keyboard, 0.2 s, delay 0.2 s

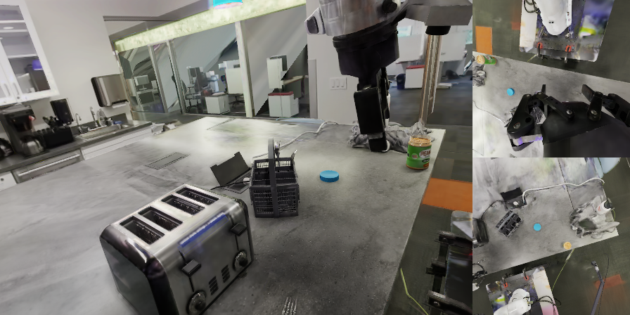R 212 145 400, 27 95 13, -47 25 -84, 88. Camera 504, -5 36 93, 99 14 0

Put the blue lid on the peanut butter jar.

> d5 f7 w30 e3 j1
